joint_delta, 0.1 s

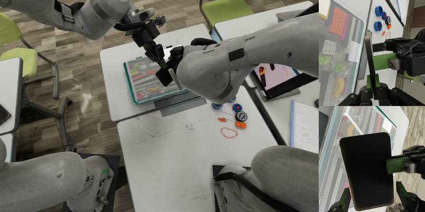R joints -55 28 85 -155 31 197 -152, 466 -37 152, 41 50 -76, 49 59 64, 88. L joints 19 26 -35 -114 -33 110 44, 453 16 174, -48 -60 -64, -43 -48 77, 10. Camera 76 -3 693, 34 5 -94, 5 -100 -3

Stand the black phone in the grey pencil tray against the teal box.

R438473537478420479584500 L500499501500499498500491
